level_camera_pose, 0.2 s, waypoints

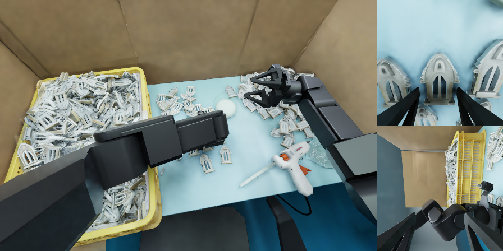R 192 392 362, -100 1 8, 1 100 0, 66. L 69 621 268, 0 100 -1, 96 0 27, 52. Base. Camera 635, 0 86 50, 100 1 0
R548598341400501508501600500066 L517655317500600499596500527052 B500500500

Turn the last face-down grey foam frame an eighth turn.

L518653315499600497596501527053
